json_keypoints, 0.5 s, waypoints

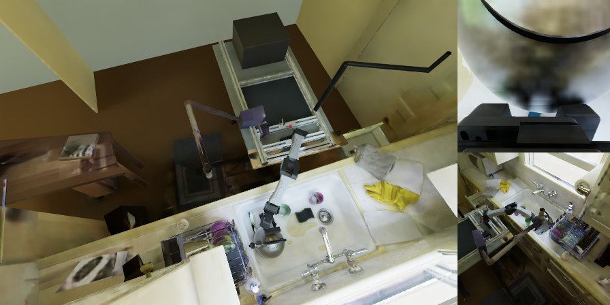R 417 -356 -154, 40 -7 -92, -13 -99 2, 24. Camera 452 -618 1313, -36 12 -93, 31 95 0
{"arm": {"points": [369.3, -348.3, -44.6, 419.6, -334.5, -154.9, 414.1, -378.3, -154.1]}}

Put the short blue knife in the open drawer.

{"arm": {"points": [345.2, -289.9, 161.2, 392.7, -272.3, 50.7, 392.7, -311.1, 51.3]}}
